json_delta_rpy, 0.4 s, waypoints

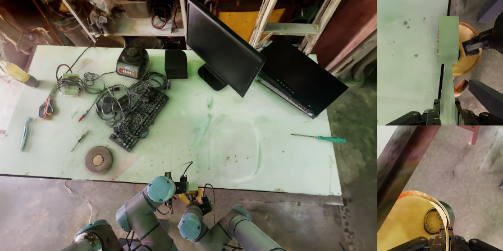R 244 50 -87, 19 -6 -98, -88 -46 -14, 5. L 307 175 37, 0 4 -100, -100 -10 0, 22. Camera 321 58 948, 31 5 -95, 6 -100 -3

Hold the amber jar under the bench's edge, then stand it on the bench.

{"right": {"position": {"x": 0.0, "y": 0.0, "z": 0.1}, "grip": 0.00}, "left": {"position": {"x": 0.4, "y": -0.3, "z": 8.1}, "rotation": {"roll": 0.0, "pitch": 0.0, "yaw": 0.1}, "grip": 0.00}}
